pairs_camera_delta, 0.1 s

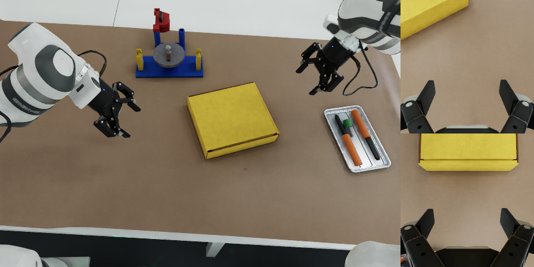R 325 -157 901, -44 54 72, -29 -84 46, 87. L -191 -28 825, 52 52 67, -23 85 -48, 87. Camera 837, 4 -49 -87

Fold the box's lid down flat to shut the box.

R: position x=+0 y=+0 z=+0 rotation rx=+0.0 ry=+0.1 rz=+0.1 grip=+1 | L: position x=+1 y=-4 z=+2 rotation rx=+0.2 ry=+0.0 rz=+0.0 grip=+1
